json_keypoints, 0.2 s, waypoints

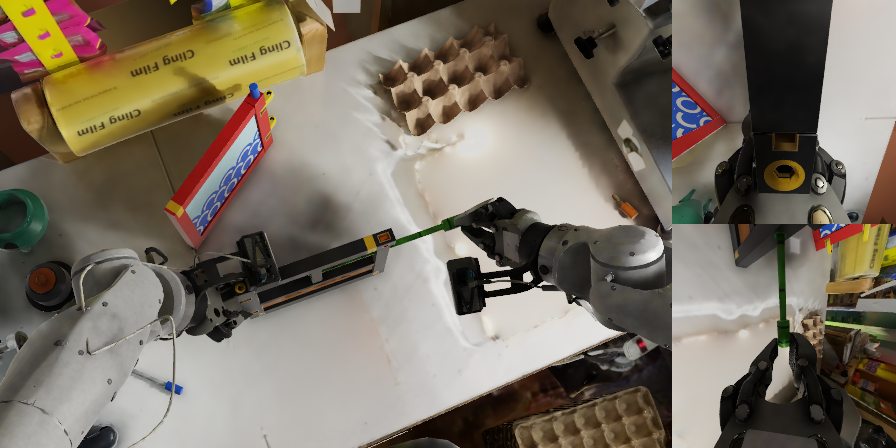R 413 -280 116, 66 36 -65, 72 -6 70, 15. L 434 48 69, -1 -46 -89, -100 3 0, 19. Camera 200 2 1063, 28 -12 -95, -39 -92 0
{"right": {"points": [333.6, -323.7, 194.4, 400.7, -279.0, 103.9, 425.6, -281.0, 128.0]}, "left": {"points": [435.6, 102.4, 175.8, 414.7, 48.2, 69.0, 453.6, 47.0, 69.1]}}

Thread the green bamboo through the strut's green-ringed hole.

{"right": {"points": [333.2, -319.6, 193.6, 405.6, -275.0, 108.3, 419.9, -276.2, 122.2]}, "left": {"points": [435.1, 100.9, 176.4, 421.8, 46.6, 69.5, 446.1, 45.9, 69.7]}}
